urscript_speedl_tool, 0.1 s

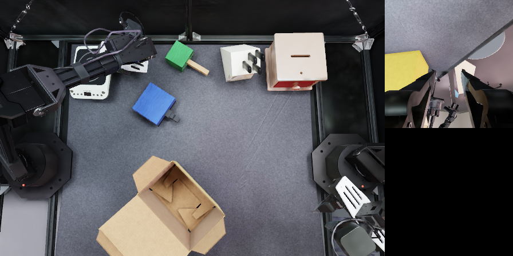R 302 628 -118, -38 88 -28, 58 0 -81, 34. L -266 805 316, -67 74 7, -74 -67 8, 35. Camera 857, 0 99 14, 100 0 0

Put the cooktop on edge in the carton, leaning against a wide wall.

speedl(in_tool([0.000, 0.000, 0.000, 0.00, 0.00, 0.00]), a=5) # right
rq_move(96) # right
speedl(in_tool([-0.005, 0.065, -0.022, 0.59, 0.01, 0.00]), a=5) # left
rq_move(255) # left
